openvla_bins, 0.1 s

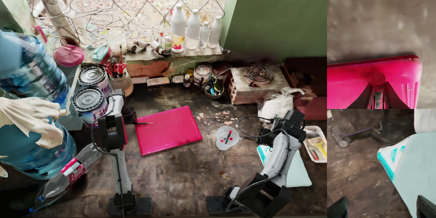R 480 148 830, 25 28 93, 90 27 -33, 69. L -167 81 1094, 37 54 76, -7 -80 60, 12. Camera 984, -3 -57 -82

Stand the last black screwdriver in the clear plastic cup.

128 128 128 128 128 128 181 134 125 121 134 131 137 0
